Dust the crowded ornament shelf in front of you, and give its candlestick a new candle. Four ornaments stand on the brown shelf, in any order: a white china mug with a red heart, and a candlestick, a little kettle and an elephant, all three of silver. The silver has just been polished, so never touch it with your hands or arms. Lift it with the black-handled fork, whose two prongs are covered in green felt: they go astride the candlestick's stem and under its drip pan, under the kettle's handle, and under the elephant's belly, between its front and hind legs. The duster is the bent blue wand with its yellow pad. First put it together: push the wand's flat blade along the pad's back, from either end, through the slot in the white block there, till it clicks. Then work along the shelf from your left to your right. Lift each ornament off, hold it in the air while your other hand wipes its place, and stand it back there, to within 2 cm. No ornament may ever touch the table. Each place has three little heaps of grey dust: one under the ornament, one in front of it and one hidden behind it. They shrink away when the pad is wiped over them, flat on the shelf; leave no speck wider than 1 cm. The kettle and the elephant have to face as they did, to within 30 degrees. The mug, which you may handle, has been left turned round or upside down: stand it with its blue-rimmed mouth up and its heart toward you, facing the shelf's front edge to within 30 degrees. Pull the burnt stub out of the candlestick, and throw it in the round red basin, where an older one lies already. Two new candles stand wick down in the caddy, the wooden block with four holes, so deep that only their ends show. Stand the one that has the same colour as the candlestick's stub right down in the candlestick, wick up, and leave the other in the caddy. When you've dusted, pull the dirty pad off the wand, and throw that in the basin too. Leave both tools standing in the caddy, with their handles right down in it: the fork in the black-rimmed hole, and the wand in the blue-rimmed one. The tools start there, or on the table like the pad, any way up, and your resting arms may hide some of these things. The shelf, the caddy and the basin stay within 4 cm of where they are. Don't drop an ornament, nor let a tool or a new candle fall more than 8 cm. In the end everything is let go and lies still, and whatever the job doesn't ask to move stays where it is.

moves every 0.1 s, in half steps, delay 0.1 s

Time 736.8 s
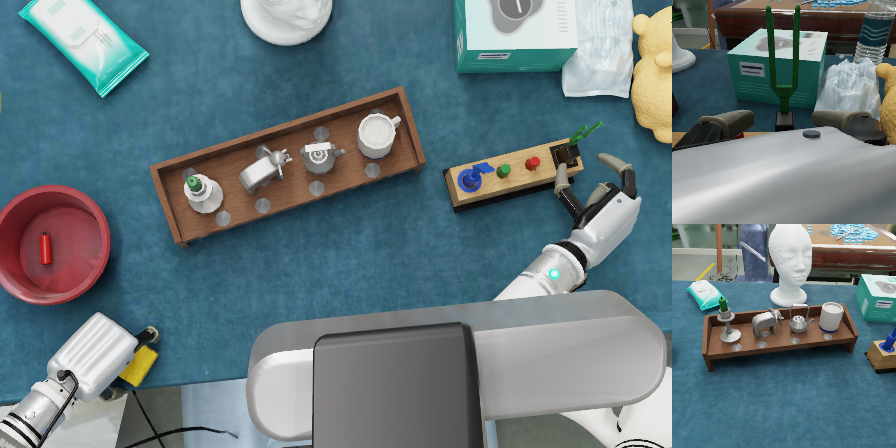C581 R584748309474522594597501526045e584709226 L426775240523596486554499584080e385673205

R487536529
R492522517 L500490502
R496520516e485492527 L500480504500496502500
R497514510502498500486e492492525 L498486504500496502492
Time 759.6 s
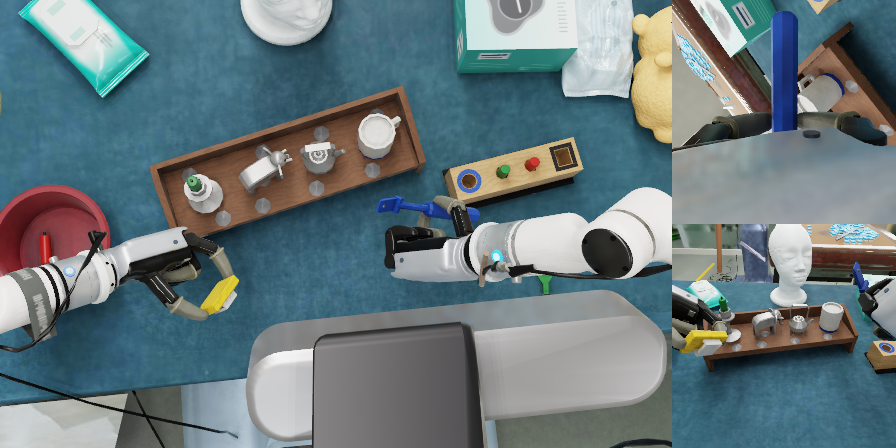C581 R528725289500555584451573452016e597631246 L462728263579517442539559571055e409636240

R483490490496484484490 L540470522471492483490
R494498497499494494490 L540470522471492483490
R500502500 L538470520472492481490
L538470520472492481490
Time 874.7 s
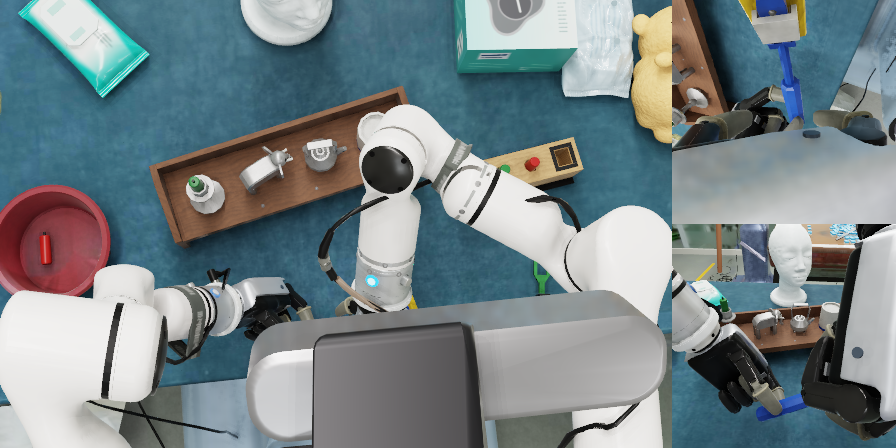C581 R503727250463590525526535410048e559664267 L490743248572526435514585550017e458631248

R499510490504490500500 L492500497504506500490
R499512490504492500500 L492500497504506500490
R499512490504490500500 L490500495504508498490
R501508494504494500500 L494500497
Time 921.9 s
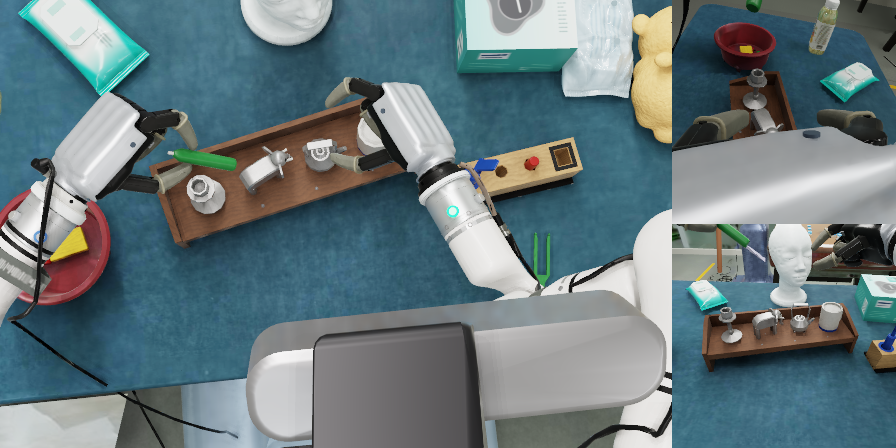C581 R500716312412548500491484598061e576653264 L459701300578562496535462586015e407640239

R525538514491512469500 L492524501507510535491
R525540514491512467500 L492524501507510535491
R525538516491512467500 L490526501507510535491
R525538516491512467500 L492524501507510535491
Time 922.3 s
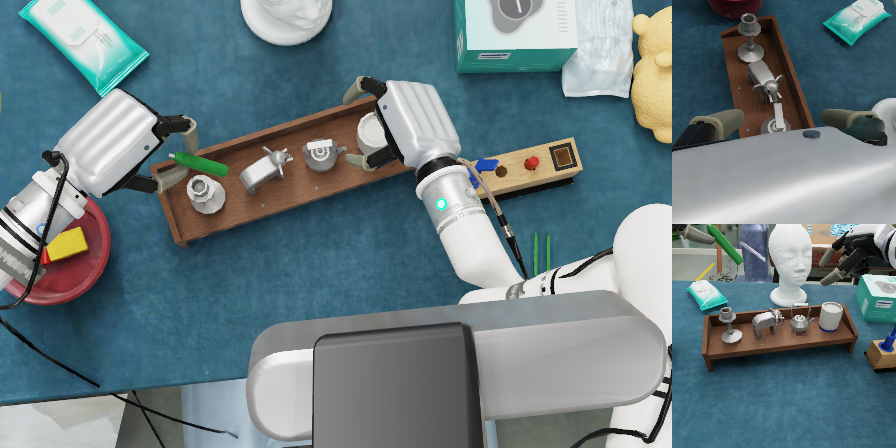C581 R505724315427568503497492600061e569648265 L457707300560580495550468581015e410634240

R524538518491512469500 L492524501507508533491
R523538516491512469500e457492504 L492524499507508533491
R523542514491512467500 L492526499507510535491
R521540516491514469500 L494524499507510535491
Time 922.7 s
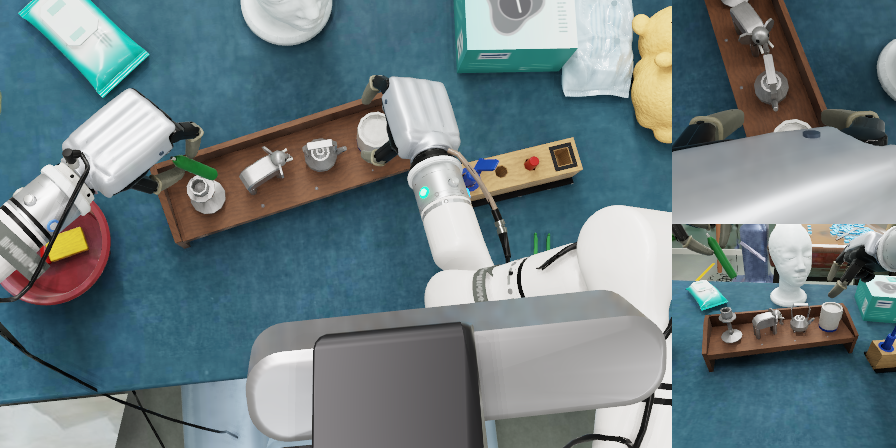C581 R511733318446584504504498600061e560645266 L455712300538592497562477576015e414629240

R519540516491514469500 L494524499505508533491
R511522509496508484500 L492526499505508533491
R502506502 L492526499507510535491
R504502500 L494526499505508531491
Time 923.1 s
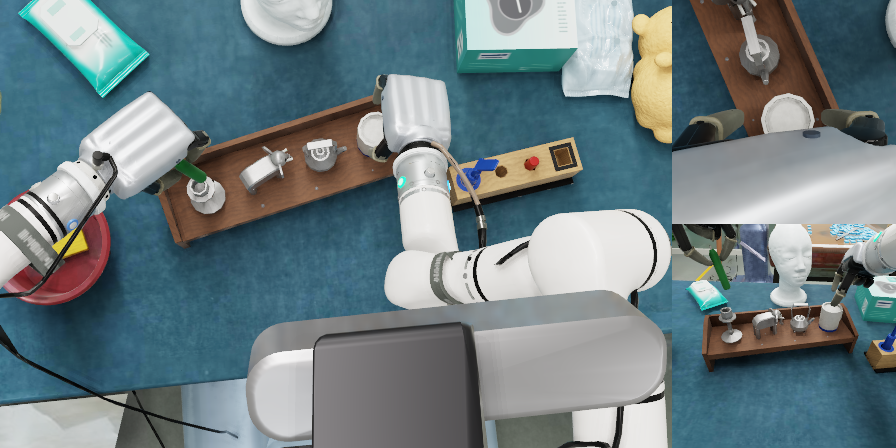C581 R512737320457590504509500600061e553645266 L454716300517599499570489571015e418625240

L494524499503506526491
L496516500502504516491
L500514498499502506491
L500518498500500504491
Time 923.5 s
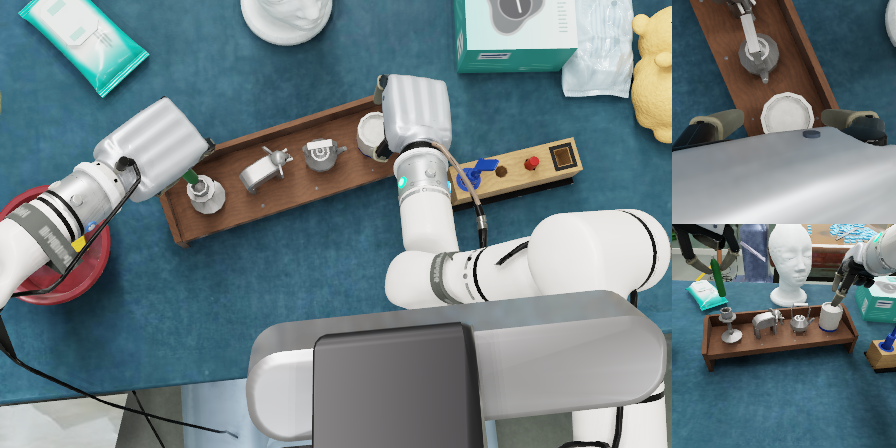C581 R513738320457590504510500600061e553645266 L453721300501600502574498567015e422623241

L498518500
L500516498
L500514500500502502491
L502514500
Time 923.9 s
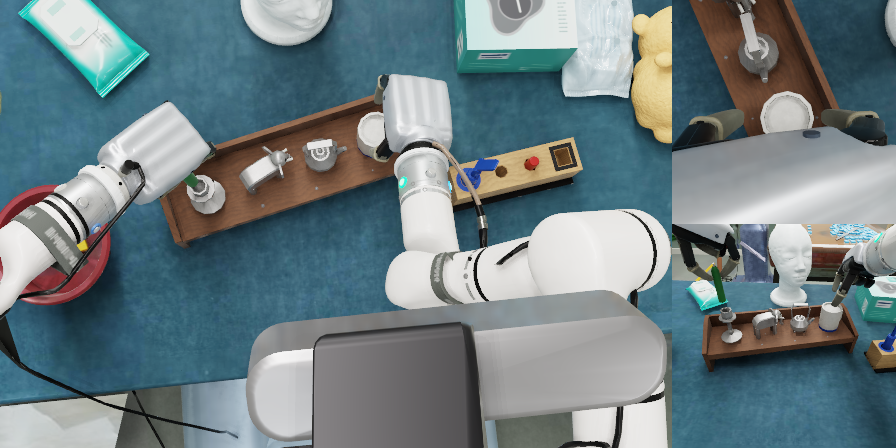C581 R513738320457590504510500600062e553645266 L452724300499600502574499567015e422625242

L502512500502500502491
L500508500
L502504498
hold
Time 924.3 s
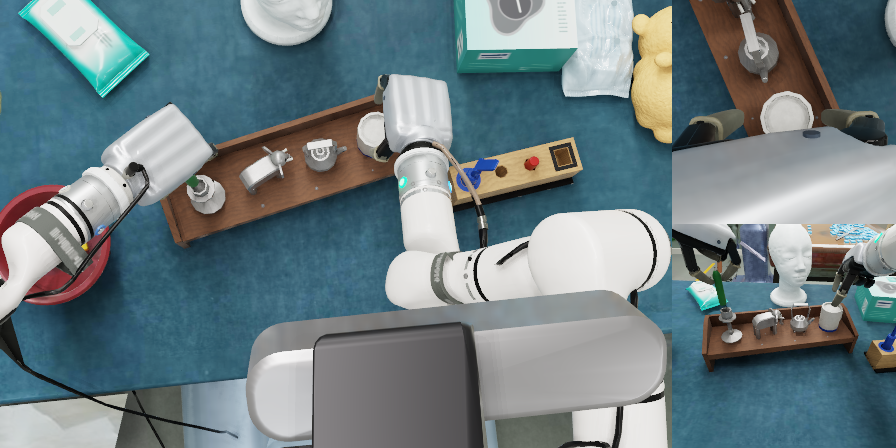C581 R513738320457590504510500600062e553645266 L452725301498600503574500567015e422626242

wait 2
L504506498
L504512498
L504510498
L502508500
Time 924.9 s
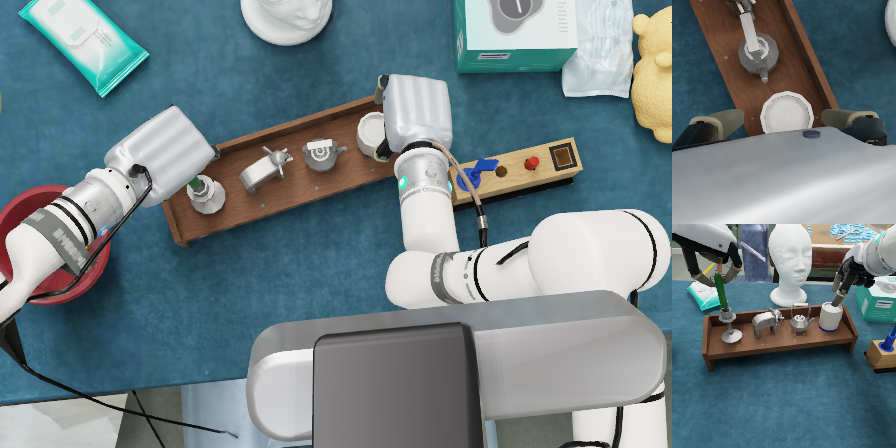C581 R513738320457590504510500600062e553645266 L453727300498600503574500567015e422627243

L500508502
L500512500
L502510500
L502510500
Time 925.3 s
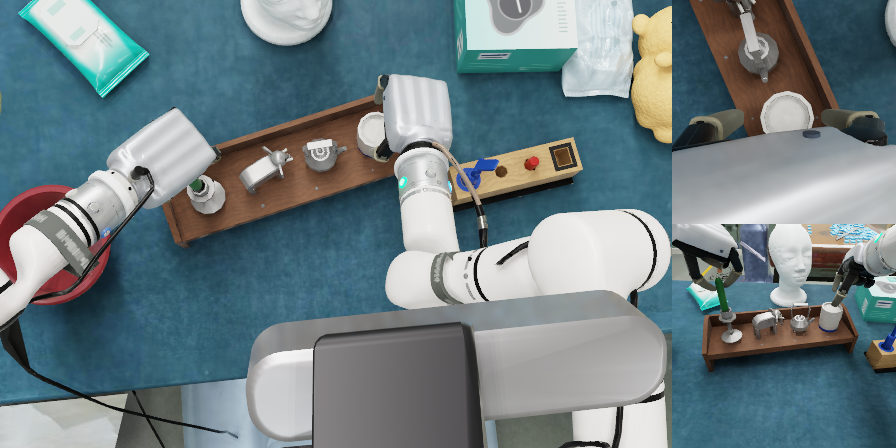C581 R513738320457590504510500600062e553645266 L453729300498600502574500567015e422628244

L500512502
L500514502
L500514502
L500508500
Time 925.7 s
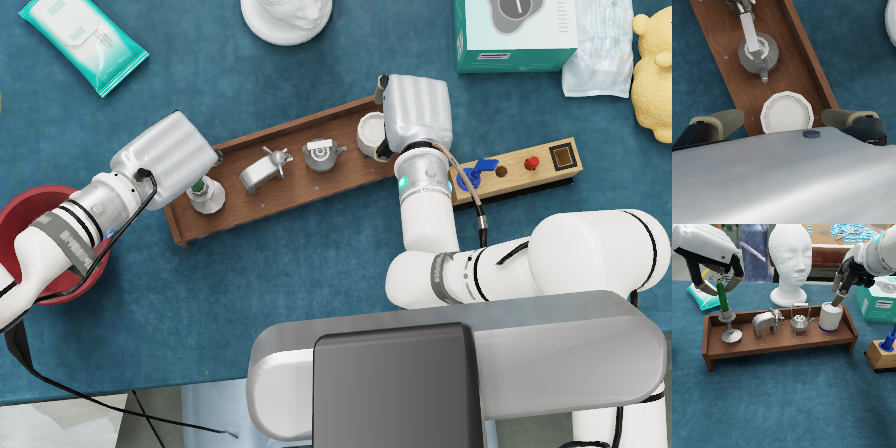C581 R513738320457590504510500600062e553645266 L453731300498600502574500567015e422631245

L500508500
L502510502
L500510500
L500500500
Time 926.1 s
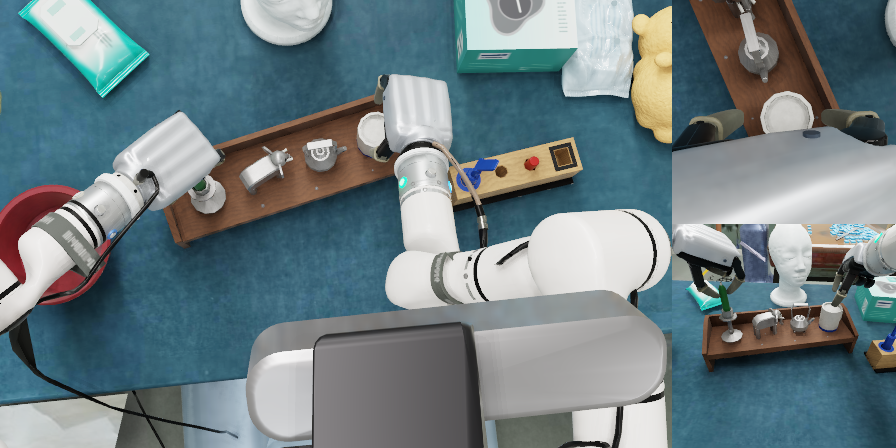C581 R513738320457590504510500600062e553645266 L454732301499600503574498567015e421632245

L500500500500500500491
hold
hold
hold
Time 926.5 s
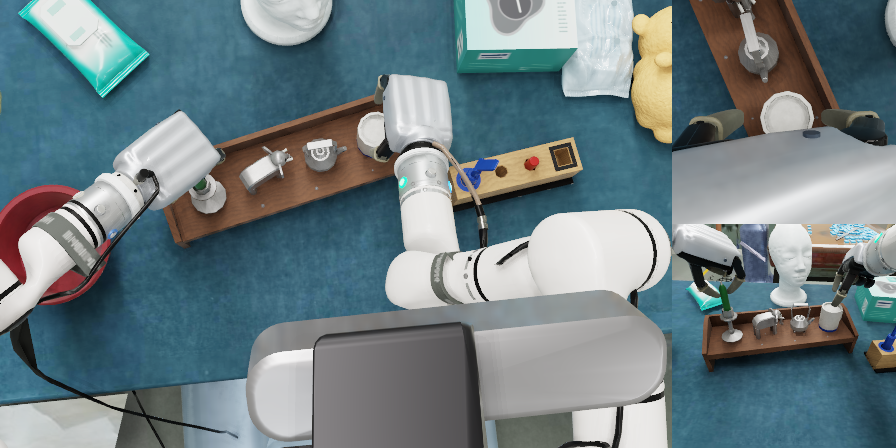C581 R513738320457590504510500600062e553646266 L454732301499600503574498567015e421632245

hold
R500530502 L500500500500500500531
R500560504500500498500 L500500500500500500531
R502550500 L500502500500500500520
R500530502 L500500500500500500506
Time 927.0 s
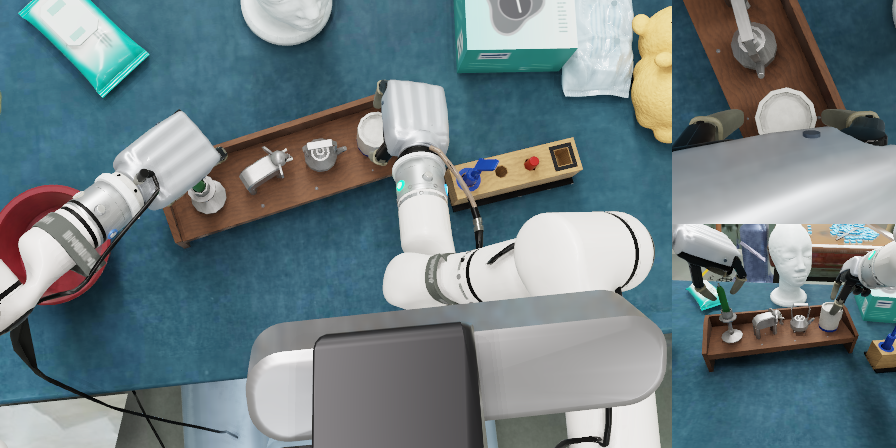C581 R513745320458591504510500600062e552651267 L454733301499600504574498567032e421632245

R500524504
R500518500500500500496 L500468500
R500506500 L500438498
R500498504500500500488 L500424500
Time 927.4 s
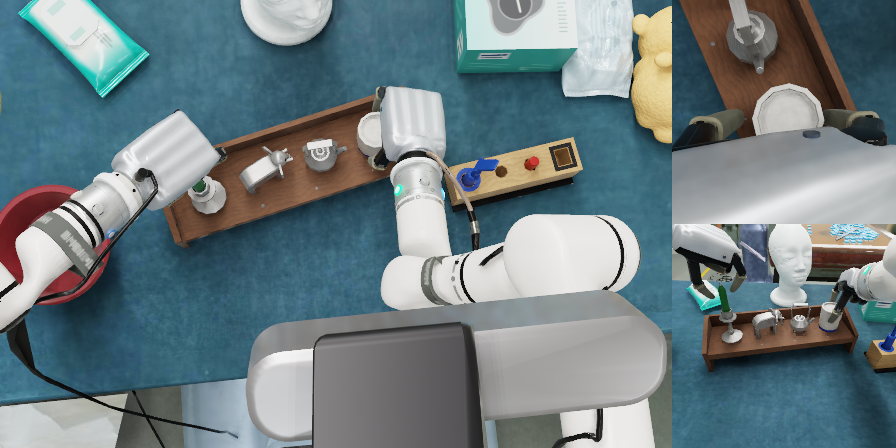C581 R513749320458591504509500600062e551655267 L454727301500600503574498567034e421628243

R502498502500500500489 L498430498
R502498502 L498456500
R500498502500500500460 L498484500
R500500502500500500460 L498502498
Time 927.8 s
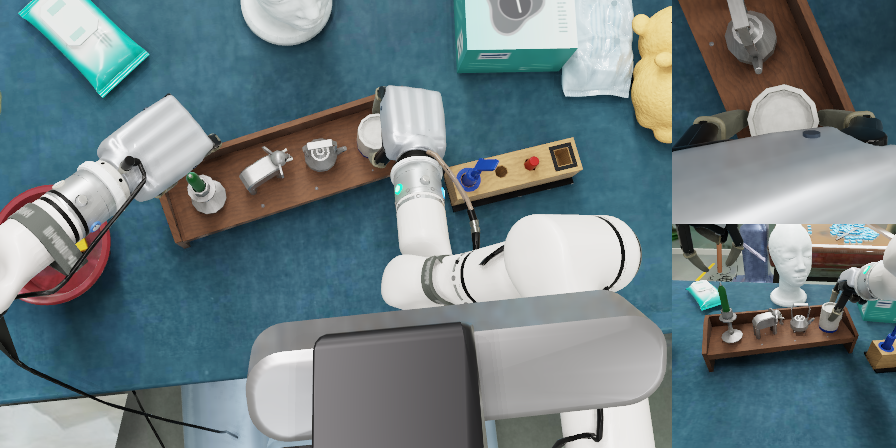C581 R513749320458591504509500600052e551655267 L454717301500600504574498567034e422620239

R500500502500500500460 L498500500
R500500500500500500460
R500500500500500500460
R500480500
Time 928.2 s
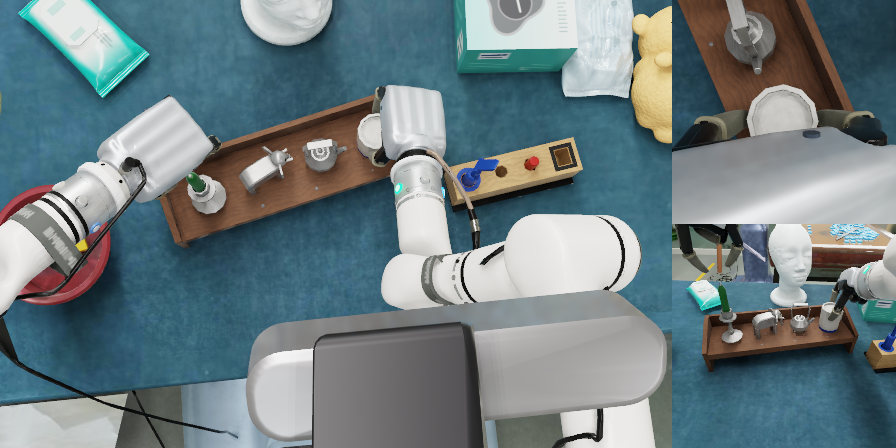C581 R513749320458591504509500600051e551654267 L454718300499600503574498567034e422620239

R500464500
R496458502
R496476500
R496480500
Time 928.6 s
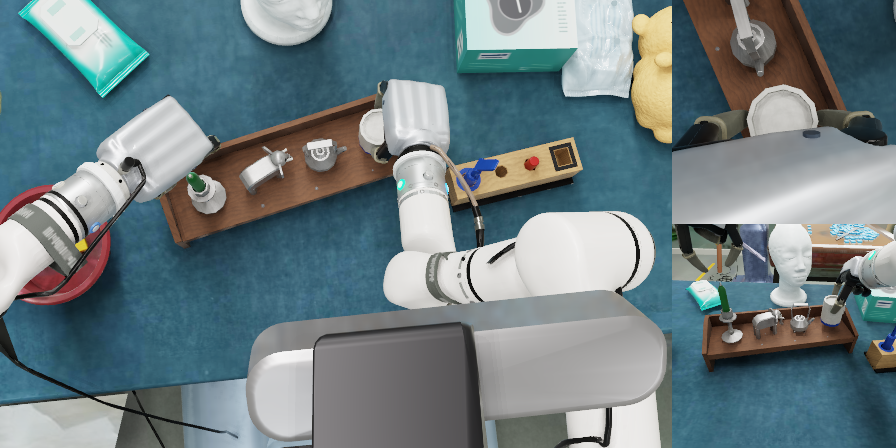C581 R513743321458591504510500600051e552649267 L454717300499600503574498567034e422620238

R498480500
R496478500
R496484498
R496486500
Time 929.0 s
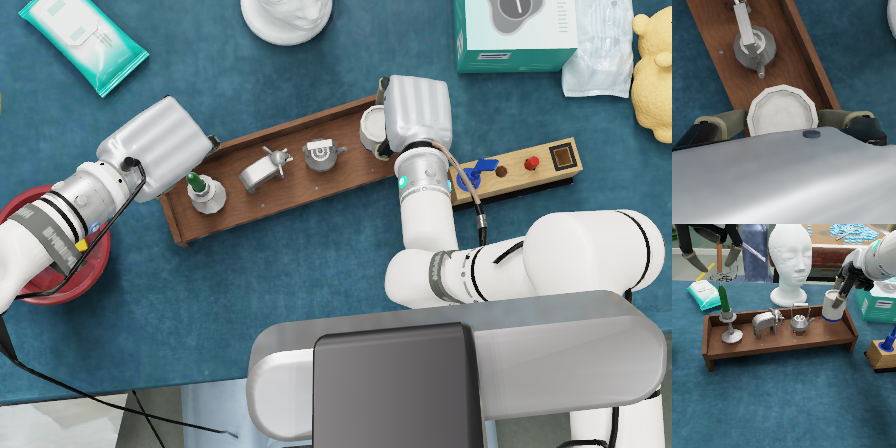C581 R513740320458591504510500600051e553647266 L454717300499600503574498567034e422620238

R496484500
R496484500
R496486500
R496492500
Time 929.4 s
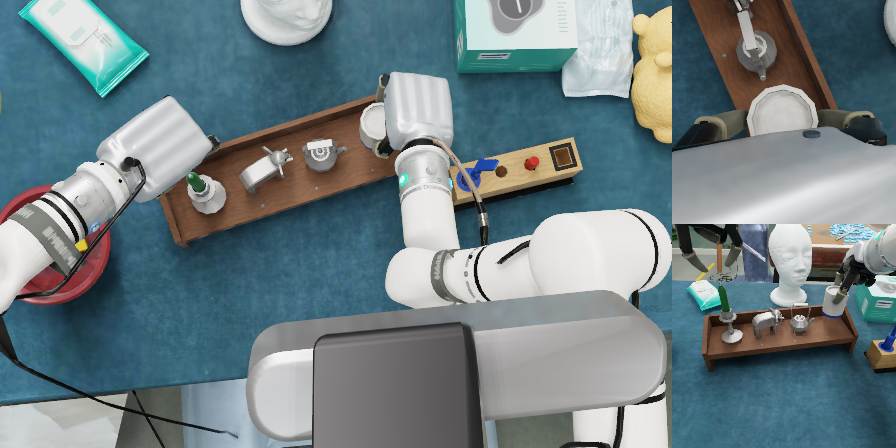C581 R514737321459591504510500600051e553644266 L454717300499600503574498567034e422620238

R494498497
R496500498
R496500498
R496500498
R496500498
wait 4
R500496484486504503490 L515502485512508499513
R499492468471508507490 L531504471526516498513
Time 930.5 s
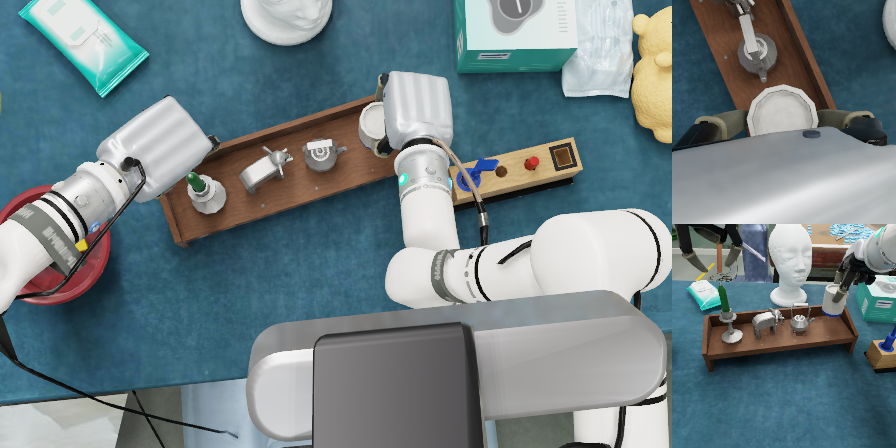C581 R513737319458591500510504599050e554641265 L454717300497600509576496565038e421621239

R499486466467512511490 L542506458527518493513
R499488464467514511490 L542506458525516492509
R499488464467514511490 L542504460527516493506
R499486466467512511490 L542504460527516493500
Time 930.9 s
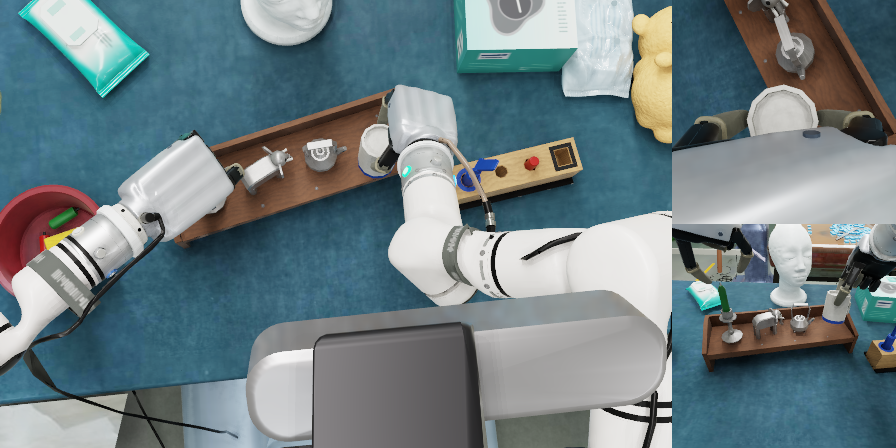C581 R513735311452586482517529594050e557633263 L462718292502595530584482551047e416628240

R499486468467512511490 L542504460527518493500
R497486468467514513490 L542504460527518493500
R495486465469516513490 L542504460527518493500
R497486466469516511490 L540504460527518495500
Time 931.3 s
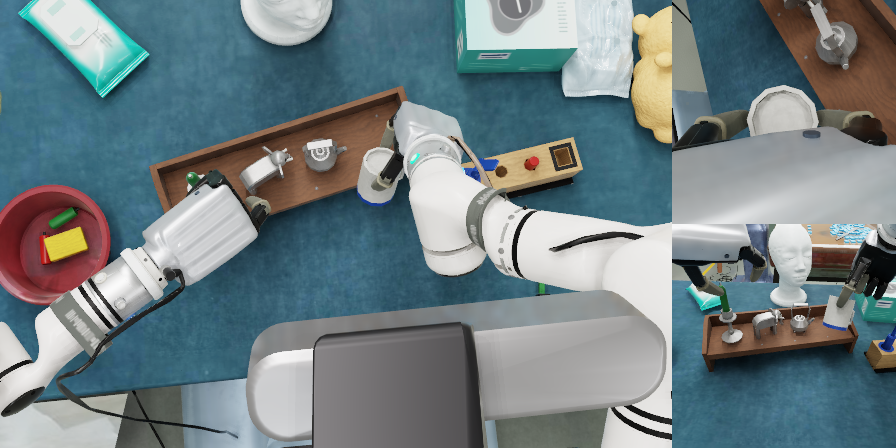C581 R513733303446577466521552583050e561628260 L470719285510587549589471535047e412639243

R499486466467516511490 L540504462529518495500
R499486470467518511490 L540504464529518495500
R501488468467516511490 L540504464527518495517
R501490466467516511490 L538502463527518495517
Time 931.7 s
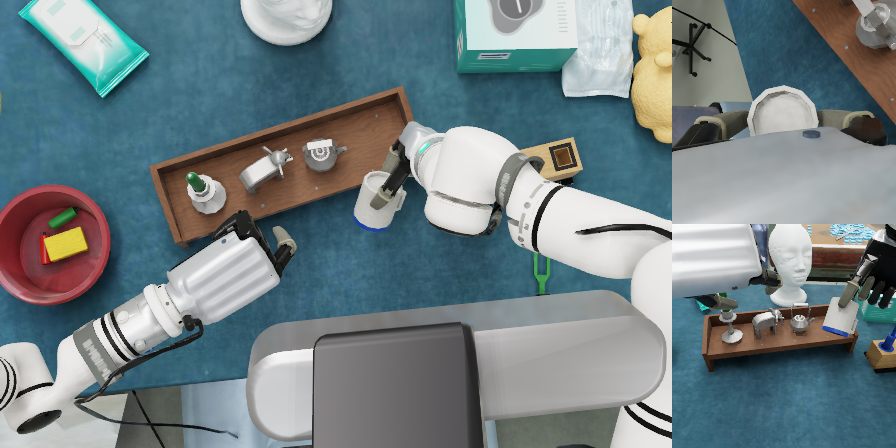C581 R513731296439566455524569569050e565628260 L476720278517576563592464517051e411650244

R501490464465516511490 L538504463529518495511
R499490464465514511490 L538504463529518495505
R499490464465516509490 L540504464529520495500
R499492464465516509490 L540502464529520495500
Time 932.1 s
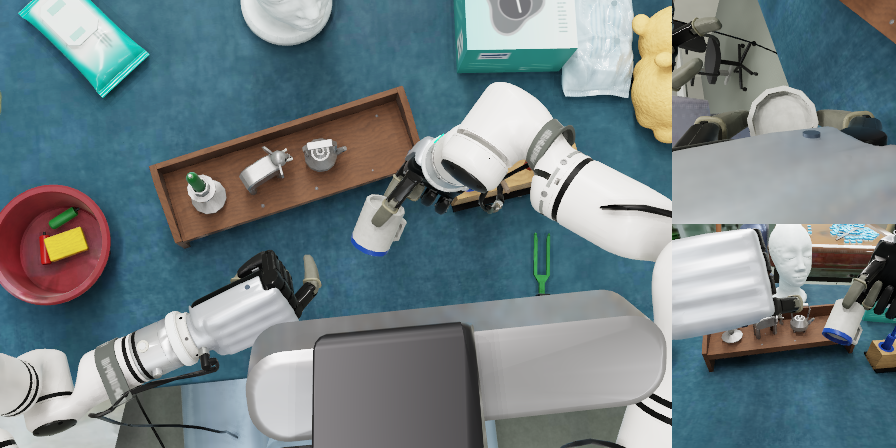C581 R514728287430547447524586545050e569633262 L485721270530559575592461494061e411663244

R500492462465514509490 L538502463529518495500
R502492462465514509490 L538504463529518495500
R500492462465512509490 L538504463530518497500
R499492464467512511490 L537502465530518497500
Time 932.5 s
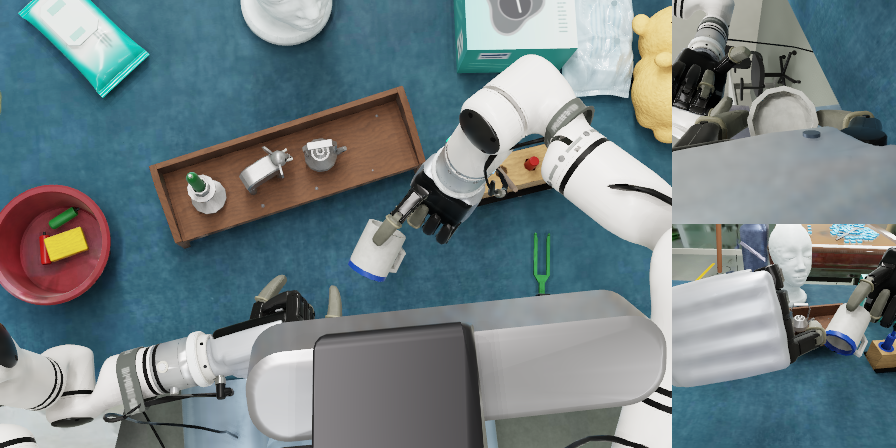C581 R514727279423529443521596520050e570639263 L492722262542540582589463473061e414671244

R499492466469512509490 L535502467526516497500
R501492472473512507490 L531502473522514496500
R500494478477508506490 L524502478516512496500
R501498488488504503490 L513498489510506497500
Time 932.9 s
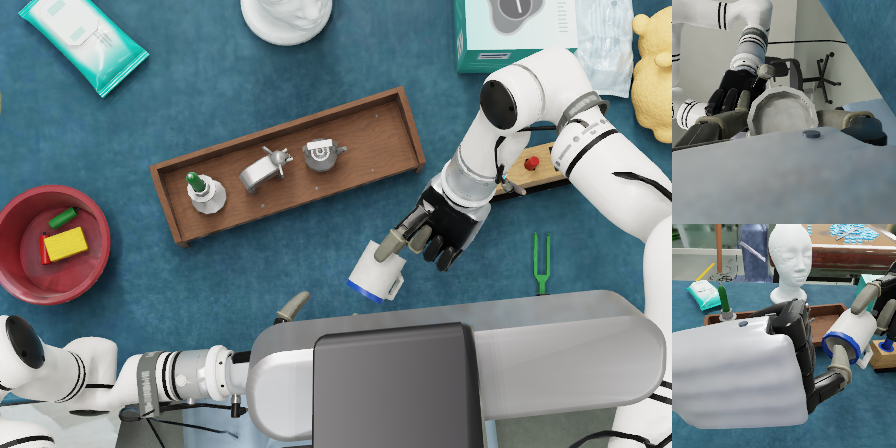C581 R514725273418514444517599500050e571645265 L498723257551526582584467458061e418677244

R499498490490504503490 L511498491508504499500
R499496490490506503490 L513498489510506499500
R501498488490506503490 L515500489510506499500
R501498490490504503490 L513500491508506497500
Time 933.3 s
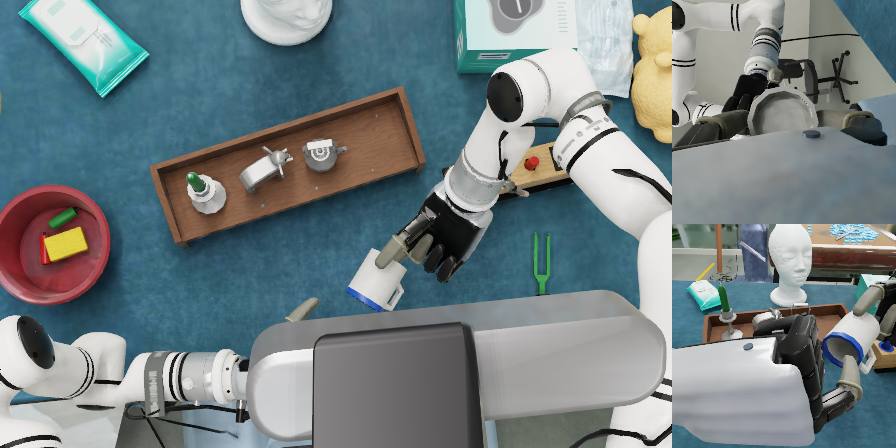C581 R514725271416509446515599493050e571648265 L500723255554521582583470453061e419679244

R501498490490504503490 L511500491508506497500
R499496490492504503490 L511498491508504499500
R501498492492504503490 L511498491508504499500
R500498496 L509498495
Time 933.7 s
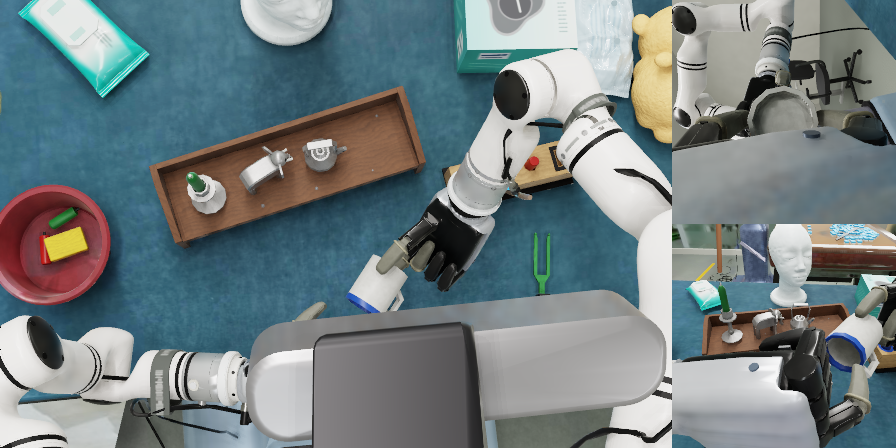C581 R514724269415504447513598487050e572650265 L502723253557516580581472448061e421680245

L504498498
hold
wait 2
L513498511500498496500
L522500520
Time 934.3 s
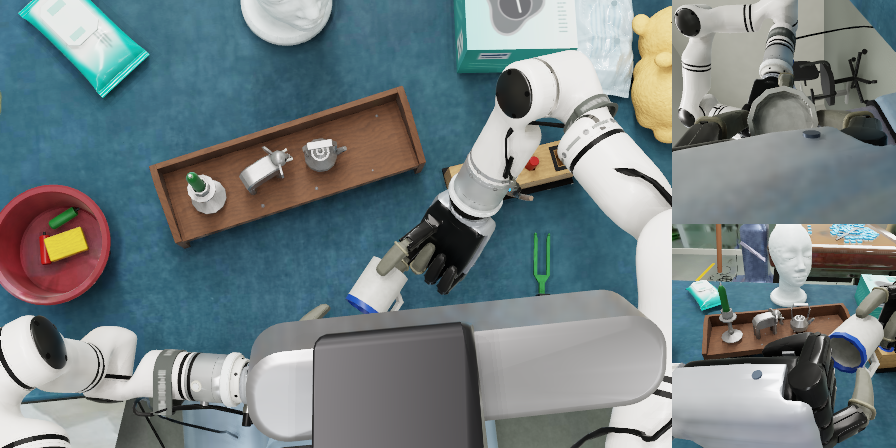C581 R514724269415504448513598486050e572650265 L504723253558514580580471448061e422681245

L522500522502498496500
L518500520
L515502515502500496500
L509500511
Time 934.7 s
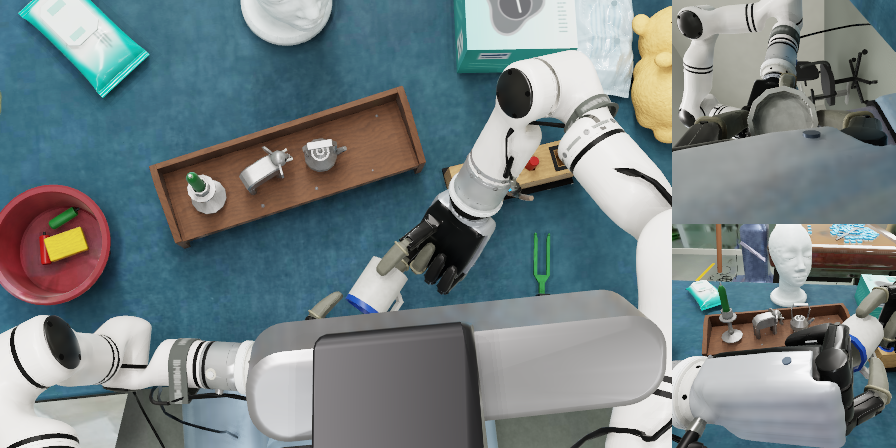C581 R514724269415504448513598486050e572650265 L507723257557512581580471448061e424682245

L507500509
L509500511
L509500513
L509502513
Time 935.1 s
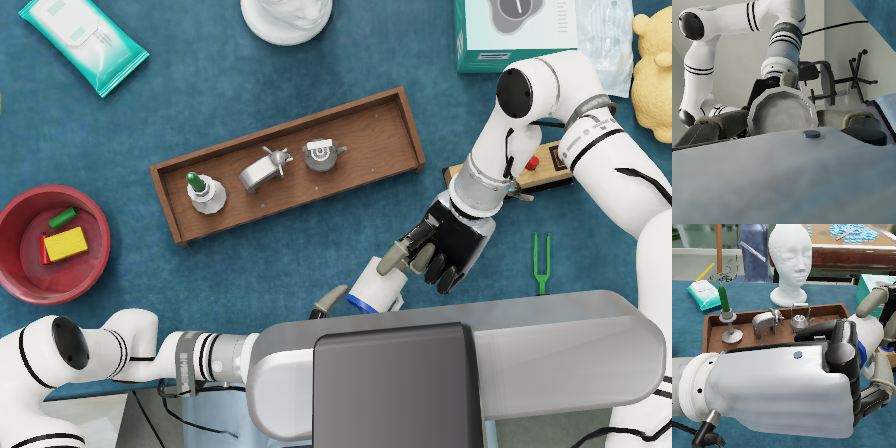C581 R514724269415504448513598486050e572650265 L509723259558511581580470447061e426684245

L505502509
L504500502500500500496
hold
hold
